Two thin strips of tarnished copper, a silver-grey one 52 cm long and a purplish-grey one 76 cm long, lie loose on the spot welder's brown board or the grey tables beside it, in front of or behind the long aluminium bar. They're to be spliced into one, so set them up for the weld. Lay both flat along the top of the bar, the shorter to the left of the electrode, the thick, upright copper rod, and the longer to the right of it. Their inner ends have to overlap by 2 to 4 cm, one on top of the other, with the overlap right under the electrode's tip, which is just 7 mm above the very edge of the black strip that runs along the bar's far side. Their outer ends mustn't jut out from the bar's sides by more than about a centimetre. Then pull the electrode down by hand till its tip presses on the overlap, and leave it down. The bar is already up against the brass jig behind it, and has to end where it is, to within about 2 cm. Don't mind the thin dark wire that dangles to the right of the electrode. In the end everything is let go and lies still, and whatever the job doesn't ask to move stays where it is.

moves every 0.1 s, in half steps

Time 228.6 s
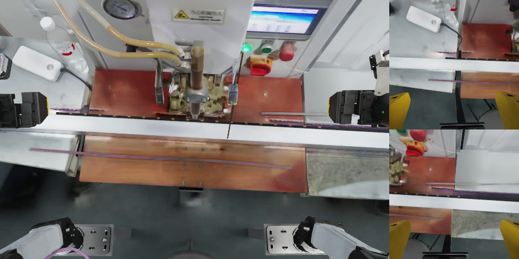C573 R585648308499589546600500502093 L410648307501589546600499501093

R511516506496484495460
R521532511493470492460
R529546518490456490460
R526554523489448492478
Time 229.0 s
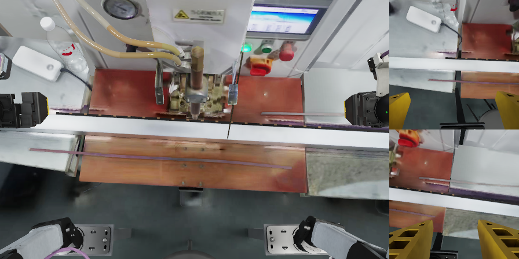C573 R590652309499591541599496512039 L410648307501589546600499501093

R521550525489442492489
R519548524491438491500
R520548522491438491500
R520548522493438492500
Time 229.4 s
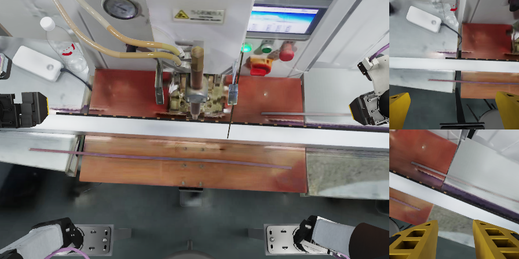C573 R595660312495594533592492538033 L410648307501589546600499501093

R521550520490438493500
R521552520490438493500
R522554519489440494500
R522554519490440493500
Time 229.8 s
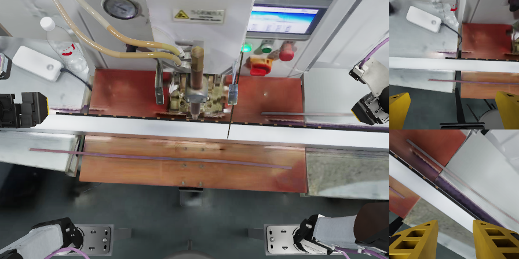C573 R600668316492597525578490562033 L410648307501589546600499501093

R525558521490440493500
R528562520490440493500
R533568518489442492500
R536570517488444489500
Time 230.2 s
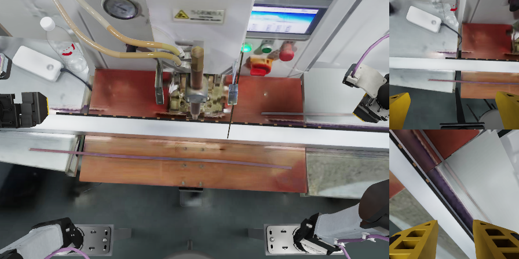C573 R605678320490598517557491581033 L410648307501589546600499501093

R539572516486444488500
R541572513484444487500
R542572511484444487500
R543568512485444485500
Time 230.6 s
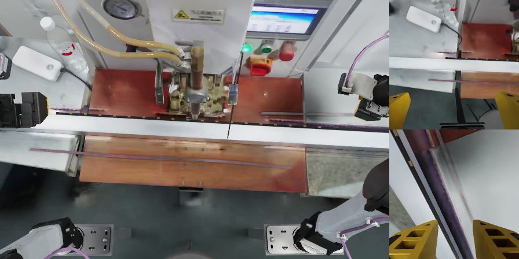C573 R610690324493599509533494594033 L410648307501589546600499501093

R540568515487444486500
R535566515487448486500
R527546510491462491500
R519542508492472493500
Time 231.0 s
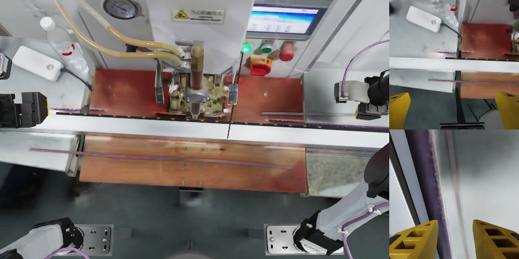C573 R615699328497600504512496599033 L410648307501589546600499501093

R511538506494480494500
R506544506491484495500
R502546501489486499500
R498546495488490501500
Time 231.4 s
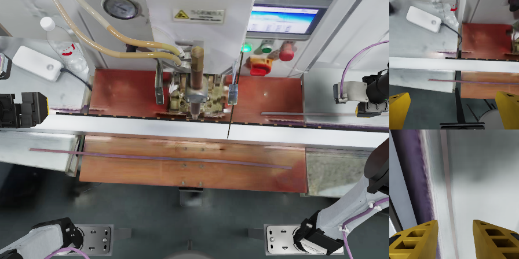C573 R617703331500600505505495600033 L410648307501589546600499501093

R494542490488490501500
R492536489488492501500
R491536488487492502500
R491536488487492502500
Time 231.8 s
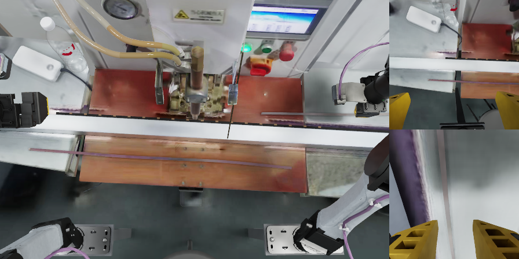C573 R618706332501600505503495600033 L410648307501589546600499501093

R489538487486490501500
R487532486486492501500
R486526483487494502500
R485522481487494502500
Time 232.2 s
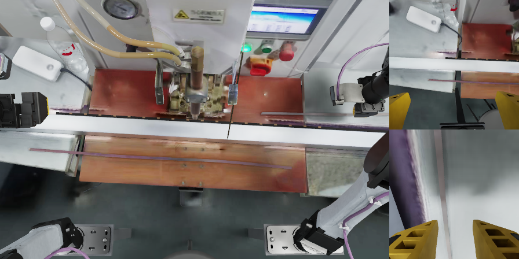C573 R618708333501600505501495600033 L410648307501589546600499501093

R486520479486496504500
R486518479486496504500
R487516482486496504500
R487514482489496503500
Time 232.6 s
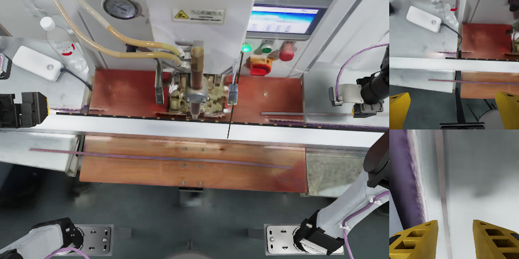C573 R617710332501600504500496600033 L410648307501589546600499501093

R489510483489498503500
R491504484492498502500
R495502488495500502500
R498502492
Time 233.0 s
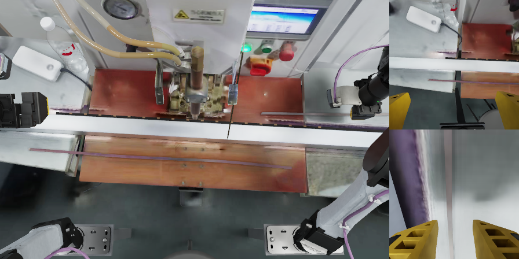C573 R616710331500600500499500600033 L410648307501589546600499501093

R498502495
hold
hold
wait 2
R500508500
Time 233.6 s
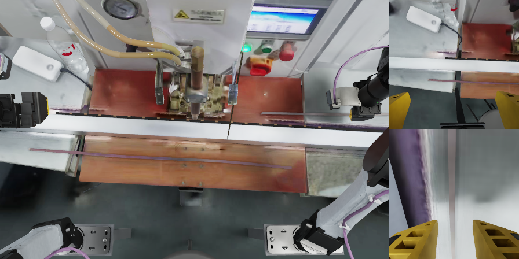C573 R616711330500600499499501600033 L410648307501589546600499501093

R501518498
R502516501
R505516507
R509516516506502497500
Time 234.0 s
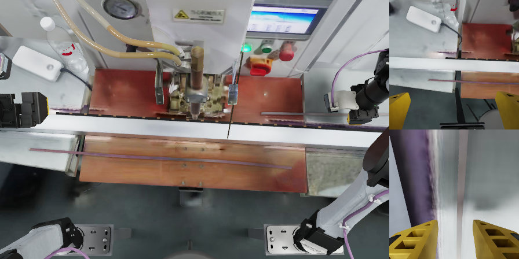C573 R615713328498600496499504600033 L410648307501589546600499501093

R509520514506502497500
R510520515508502498500
R509520514508504498500
R509520516508504498500
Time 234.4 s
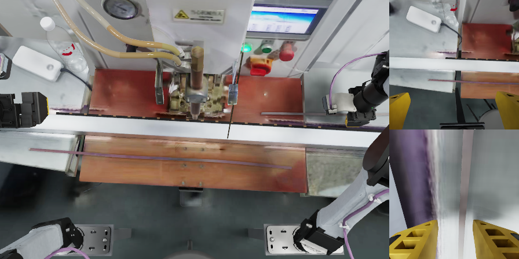C573 R615716327498600496499504600033 L410648307501589546600499501093

R511516517508504498500
R509510516508502498500
R509506516508502498500
R510504515508504498500
R510504515508504498500
R509504516508504498500
R510504515508502498500
R510504515508502498500
R509504516508504498500
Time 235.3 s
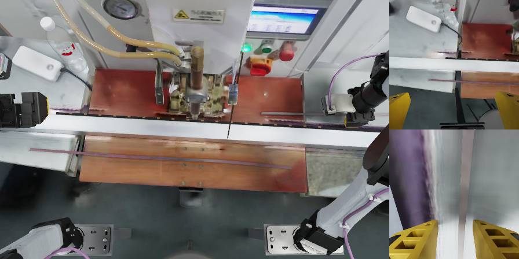C573 R615717327498600496499504600033 L410648307501589546600499501093

R509504516508504498467
R509504516508504498467
R509504514505502498488
R509504514505502498494
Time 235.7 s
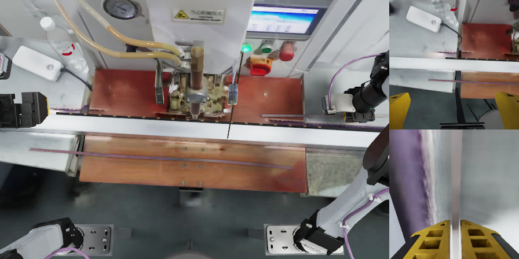C573 R615717328499600497499503600006 L410648307501589546600499501093

R509504512505502498494
R509504512505502498494
R507504513505502498494
R506504510
R506504510
R506504510
R506504510
R506504510
R506504510
R506502510
R496460503
R486416497504504497494
R466384484505506498494
R447352467505508498494
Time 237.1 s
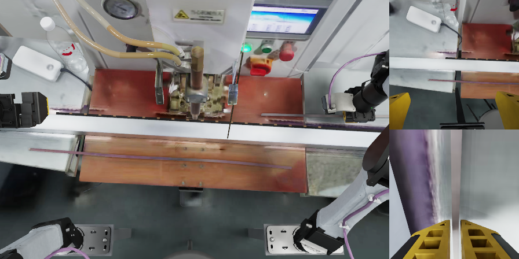C573 R613714327498600496501504600006 L410648307501589546600499501093

R453366473508506498494
R451400453505506498494
R450442432502506501494
R441462411497506501494
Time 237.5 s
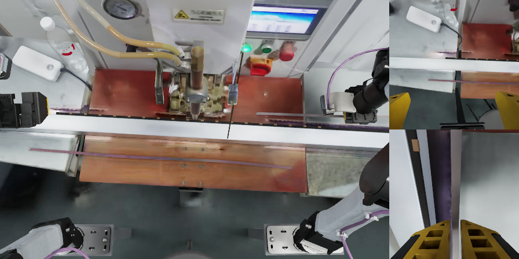C573 R606703320499600498503502600006 L410648307501589546600499501093

R453464436
R456460447505504498494
R456464442507504499494
R448468424505504498494
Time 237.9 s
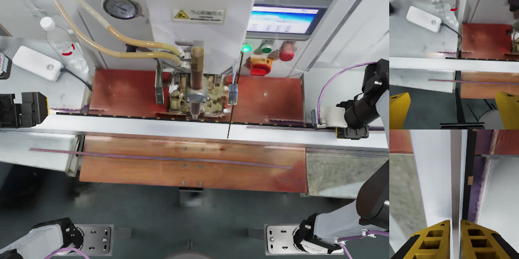C573 R599703309499600495504505600006 L410648307501589546600499501093

R461466450508504498494
R459466455510504499494
R455474448507504499494
R441478432507504499494
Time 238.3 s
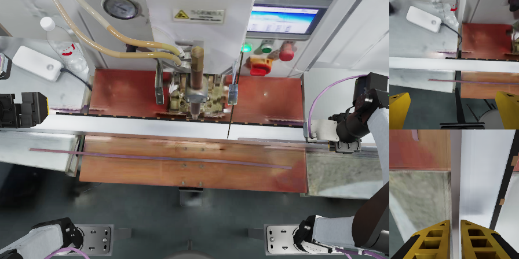C573 R592702301499600496504504600006 L410648307501589546600499501093

R458474452507504499494
R448482465507504499494
R437494473504506500494
R417504464
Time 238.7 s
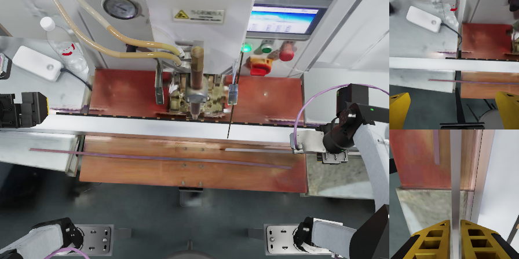C573 R583703295499600495502505600006 L410648307501589546600499501093

R444494477507506499494
R446494487511510501494
R437498491511510501494
R419506486511508501494
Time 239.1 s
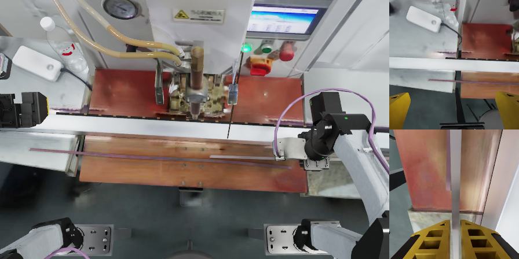C573 R573706291500600495502505600006 L410648307501589546600499501093

R441500491511508501494
R444498495511512501494
R437500495512512504494
R417506489510508503494
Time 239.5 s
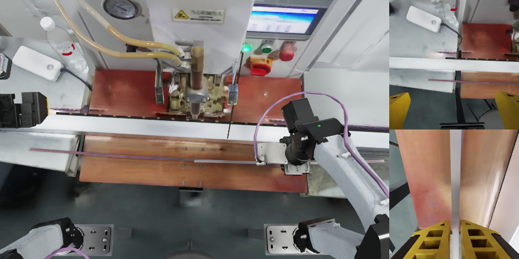C573 R562708289501600496501504600006 L410648307501589546600499501093

R441502491507510504494
R441504495507512504494
R433508493505512503494
R415514486504508502494
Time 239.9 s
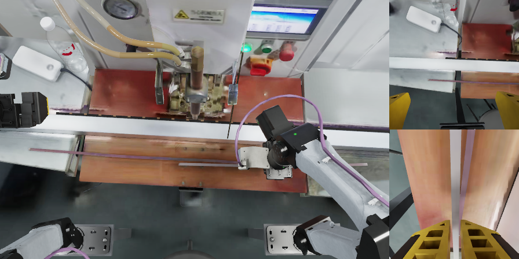C573 R551711287501600498501502600006 L410648307501589546600499501093

R439508490503510504494
R440500497504512505494
R430494499506512506494
R409494496506508506494
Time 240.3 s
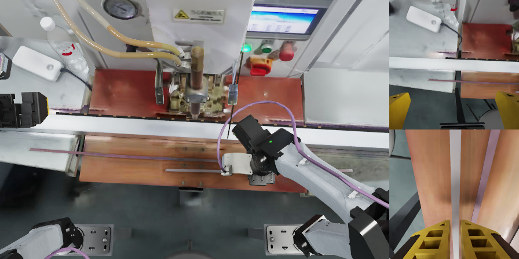C573 R542714284502600496502504600006 L410648307501589546600499501093

R426484506508508507494
R422478514509510509494
R414478512509510509494
R397480506507508508494
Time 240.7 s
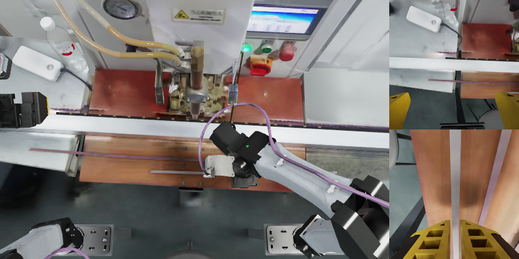C573 R531715283502600497503503600006 L410648307501589546600499501093

R420482505507506508494
R423480508507508508494
R417480507505508507494
R398480504505506507494
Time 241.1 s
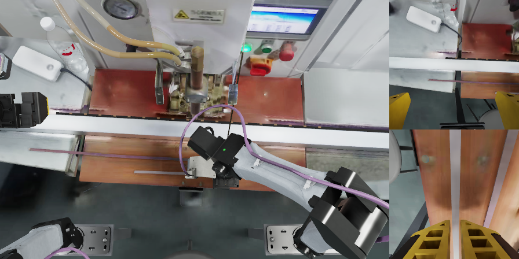C573 R519716282502600498503502600006 L410648307501589546600499501093

R421480503503506506494
R427480504503506506494
R423482508502508505494
R405484508502506505494
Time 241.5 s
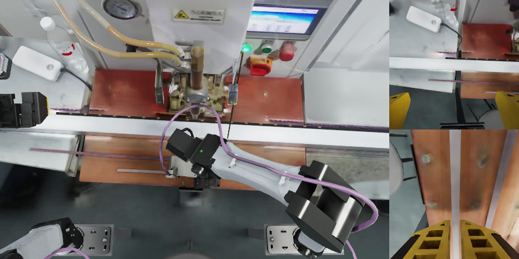C573 R507717283500600499504501600006 L410648307501589546600499501093

R428482502
R435480499
R432480500
R412482502
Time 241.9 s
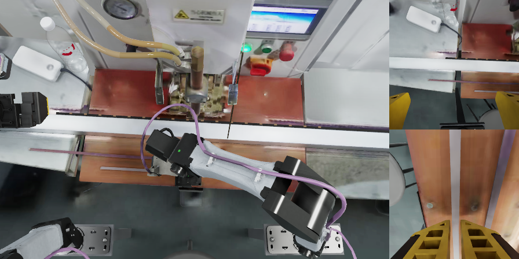C573 R495717285499600500505500600006 L410648307501589546600499501093

R433484498
R448486495
R457486495
R452488497
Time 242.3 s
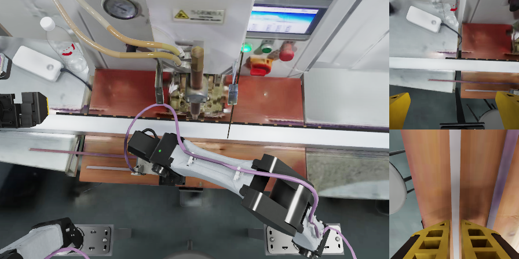C573 R486719285499600500505500600006 L410648307501589546600499501093

R454488496
R465486493
R472484494
R473482495
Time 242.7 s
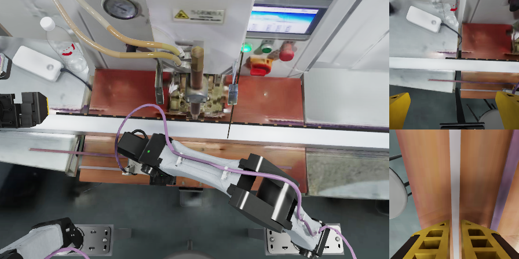C573 R481720285499600500506500600006 L410648307501589546600499501093

R478482495
R483488493
R490494493
R492494493
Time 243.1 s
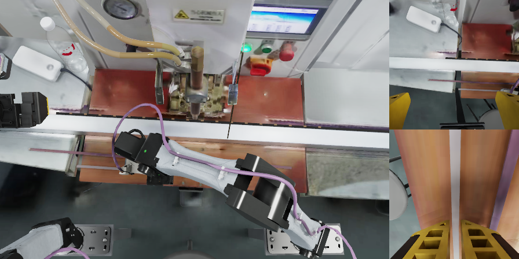C573 R479720285499600500506500600007 L410648307501589546600499501093

R492496493
R492500493
R492500493
R492498493
R492500493
R492500493
R492500493
R494500494
R494498494
R494500494
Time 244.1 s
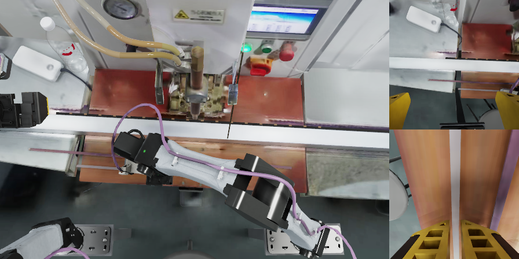C573 R479720285499600500507500600007 L410648307501589546600499501093

R494500494
R496500495
R499500497
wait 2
R499498497500500500524
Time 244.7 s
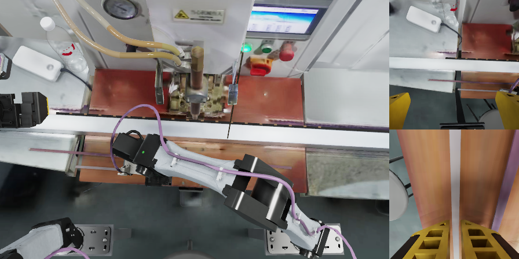C573 R478720285499600500506500600009 L410648307501589546600499501093

R499498497500500500524
R499498497498500499518
hold
R502486501
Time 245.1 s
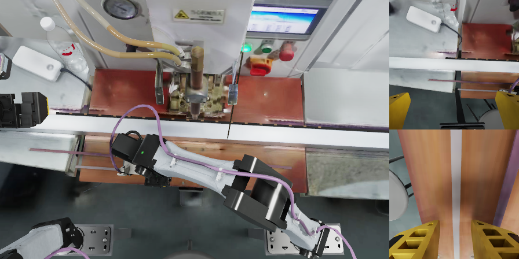C573 R478720285499600500506500600029 L410648307501589546600499501093

R504474502
R503466511
R504458518
R506464531
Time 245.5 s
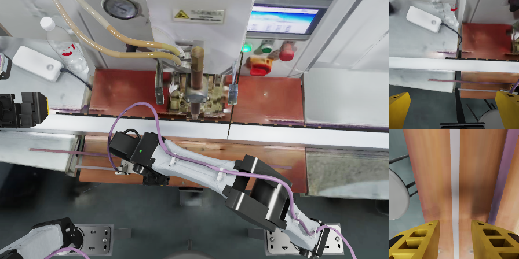C573 R477718285499600500506500600029 L410648307501589546600499501093

R511474538
R515486547
R518494551
R516492538
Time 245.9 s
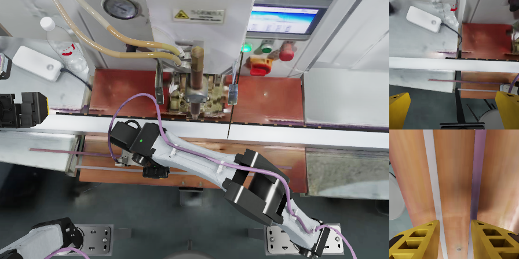C573 R477717290499600500508500600029 L410648307501589546600499501093

R512496529
R510498524
R507500524
R506498526
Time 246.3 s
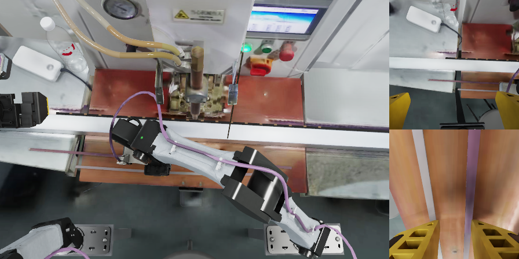C573 R478719292500600499507501600029 L410648307501589546600499501093

R507502524
R506508522
R505514521
R505518521
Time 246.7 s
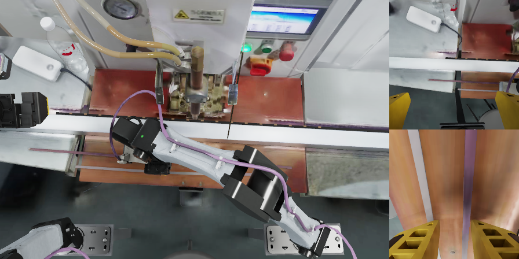C573 R478719292500600499507501600029 L410648307501589546600499501093

R506518519
R507518520
R508518518
R508518518
R508518518
R508518518
R507518517
R508518515
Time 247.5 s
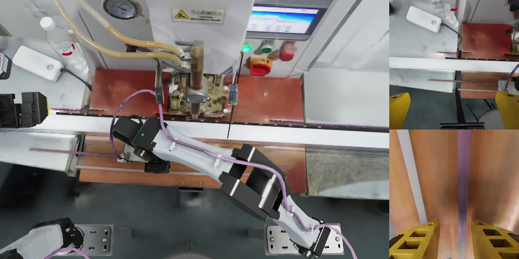C573 R477720293499600499506501600029 L410648307501589546600499501093

R509506509
R511506508
R511506508
R511506508501502498470
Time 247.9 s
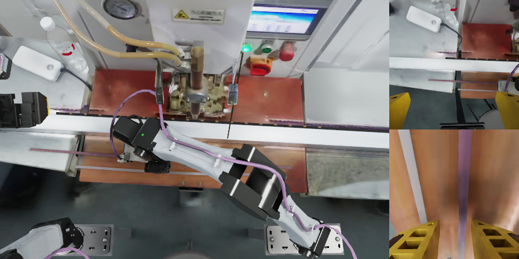C573 R477720294499600499506501600020 L410648307501589546600499501093

R511506508501502498470
R511506501499502497490
R511506497499500497494
R512506495500500496494
R514506496500500496494
R514506496
R514506496
R514506496
R514506496
R514506496
R514506496
R514506496
R514506496
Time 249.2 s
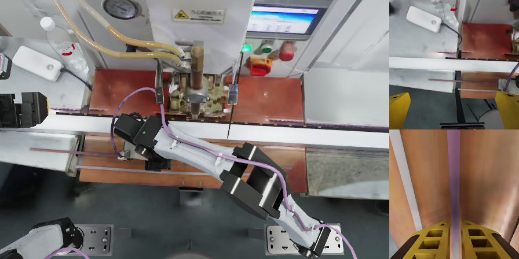C573 R477720295498600500506500600007 L410648307501589546600499501093

R510486494 L509518487495516504460
R507466492 L521534475493532508460
R533462481499498497494 L527542467490540510460
R558458472 L528532465497542510478
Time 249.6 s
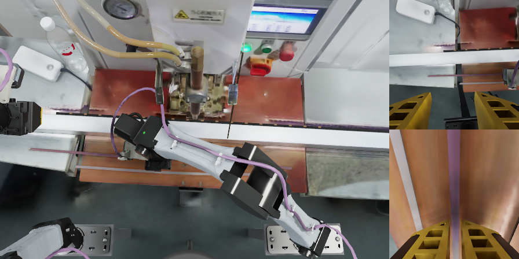C573 R478720294498600500506500600007 L411654304503592539600501490039

R586454463 L530518471501542510488
R573454469 L524510477503532506500
R571454482 L527512480502534505500
R575450488504498505493 L528518479500534504500
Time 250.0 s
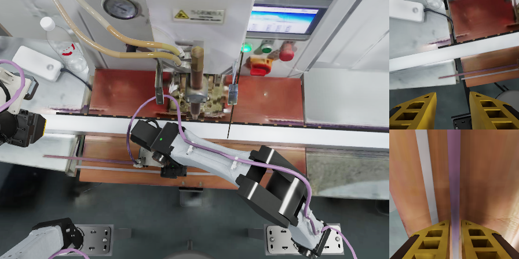C573 R488720290498600498505502600007 L414658301505593536597505475033

R593448487505498503493 L530524473499538506500
R597450489 L526514478500532504500
R626460491501500482493 L524514477503532504500
R655478486497500471493 L525516475500534504500
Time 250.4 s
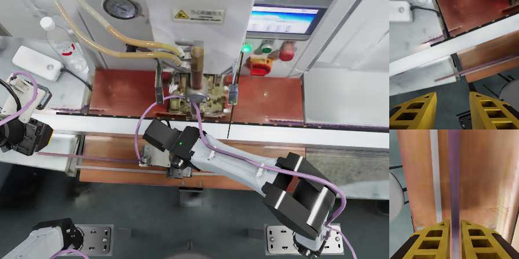C573 R488715290480598502505499600007 L416662298507594532592507462033

R654486481496498466493 L524514477501528503500
R653490478494498456493 L519504485502520501500
R652502475491498445493 L512498491503512499500
R650512470490496442494 L511496492504508497500
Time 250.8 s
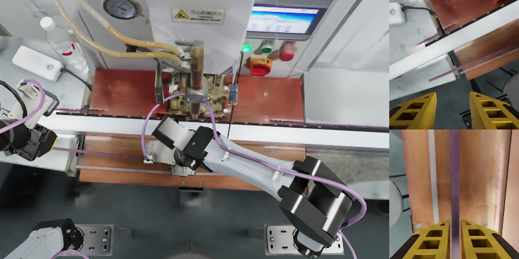C573 R489712291472596504506497600007 L417664296507595531589508455033

R651512468488496441494 L511496492504506497500
R651512468488496441494 L511496492504506497500
R651512468488496441494 L511496492504504497500
R651512468488496441494 L507496495
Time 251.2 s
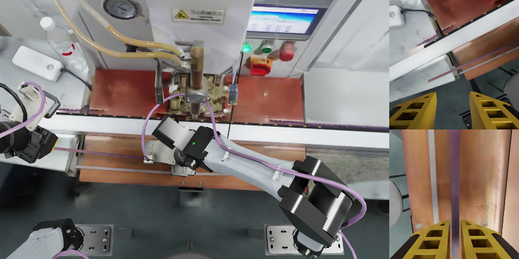C573 R489712291472596504506498600007 L418663295509594532588508453033

R651512468489496440494 L504498497
R651512468489496440494
R651512468489496440494
R651512468489496440494
R651512468489496440494
R500500500500500500494 L500500500
hold
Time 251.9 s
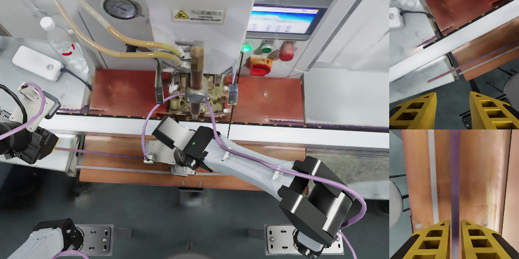C573 R489712291472596504506498600007 L419663295509594533588508453033

R504500500
R509494500
R510486499
R512486499
R501486498502500496494
R492484498500500496494
R487482495499498493494
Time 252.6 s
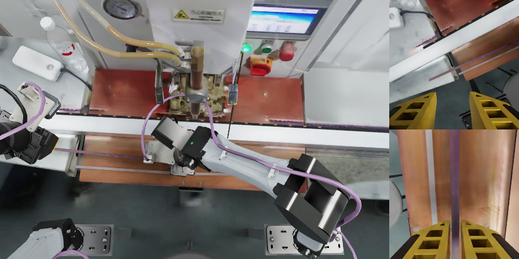C573 R488714292473596503506499600007 L419663295509594533588508453033

R481480490499498490494
R484484491501500494494
R483482486501498494494
R483478486
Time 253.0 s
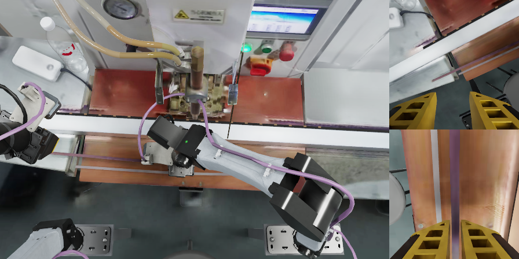C573 R488713290478598500505501600007 L419663295509594533588508452033

R480476491504500497494
R480476491504500497494
R479476489502502496494
R478478490
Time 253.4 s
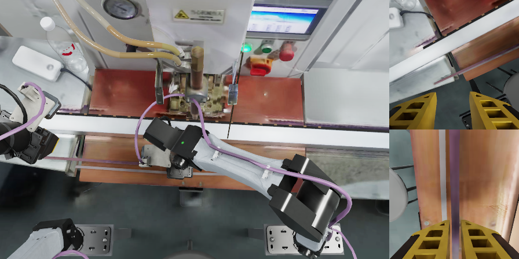C573 R488712288481598499504502600007 L419663295509594533588508452033

R481480494
R483482498
R482484499
R481484501506502501494
